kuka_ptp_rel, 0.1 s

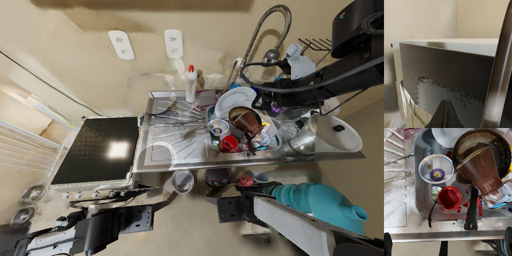R joints -13 78 98 -84 -6 -11, 277 -274 318, 46 1 -89, 0 -100 -1, 98. L joints 101 201 132 -15 42 3, 31 674 -365, 65 20 -74, 75 2 66, 0. Camera 62 -10 550, 52 -7 -85, -8 -100 3

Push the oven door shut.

L: PTP_REL {A1 -0.32, A2 -0.43, A3 -0.69, A4 0.55, A5 -0.05, A6 -0.45}
